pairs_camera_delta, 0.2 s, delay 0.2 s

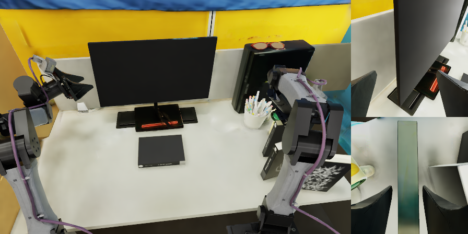R 437 28 838, 71 50 51, 5 67 -74, 43. L -355 -137 867, 74 -56 37, 65 46 -61, 86. Camera 772, 0 -73 -69

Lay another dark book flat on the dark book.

R: position x=+1 y=+3 z=-1 rotation rx=+0.6 ry=-0.4 rz=-0.4 grip=-43 | L: position x=+0 y=+0 z=+0 grip=+1
